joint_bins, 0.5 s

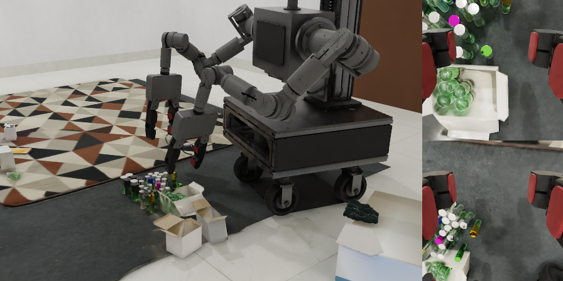R joints 142 -67 48 93 50 -111 -70, 440 -403 202, 10 4 -99, -91 -40 -11, 106. L joints -122 -114 157 -68 -20 80 4, 429 -97 158, 13 -35 -93, -98 -21 -6, 106. Camera 941 1679 947, -32 -88 -34, -94 34 0

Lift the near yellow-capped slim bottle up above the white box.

138 112 126 114 130 121 136 255 128 128 128 129 128 127 128 255
